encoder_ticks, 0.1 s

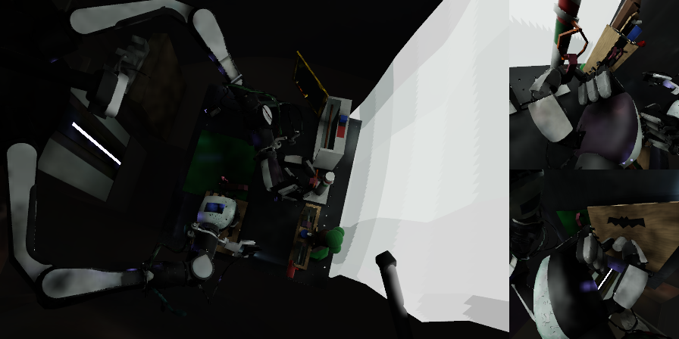R joints -31 -62 80 -93 60 -8, 390 -150 33, -16 1 -99, -1 -100 -1, 17, tips 20 93 72, 20 50 76, 16 74 8, 35 72 0, 52 73 -14. L joints 34 -91 98 41 -36 131, 610 11 88, 91 1 -42, 2 -100 0, 28, tips 33 -96 69, 30 -40 70, 21 -72 11, 36 -69 -3, 50 -67 -14. Camera 531 -268 1162, -7 25 -97, 97 26 0
1692,1345,2957,992,2733,1956,17,20,93,72,20,50,76,16,74,8,35,72,0,52,73,-14,2437,1012,3168,2513,1637,3536,28,33,-96,69,30,-40,70,21,-72,11,36,-69,-3,50,-67,-14

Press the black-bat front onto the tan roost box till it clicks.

1692,1345,2957,993,2733,1955,0,20,93,72,20,50,76,16,74,8,35,72,0,52,73,-14,2437,1012,3168,2512,1637,3535,36,33,-96,69,30,-40,70,21,-72,12,36,-69,-3,50,-67,-14
